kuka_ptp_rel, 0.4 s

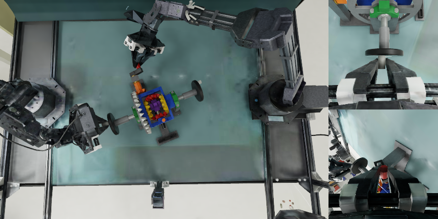R joints -30 39 -19 54 73 10, 126 74 107, -62 45 -64, 25 -66 -71, 13. L joints -40 -15 49 45 48 -91, -99 184 121, 23 -53 -81, -93 -38 -1, 12. Camera -161 -10 797, 16 -2 -99, -2 -100 2

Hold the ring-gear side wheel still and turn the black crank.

R: GRIP(9.3)
L: PTP_REL {A1 -0.08, A2 -0.02, A3 0.11, A4 0.04, A5 -0.01, A6 -0.17}
L: GRIP(8.2)
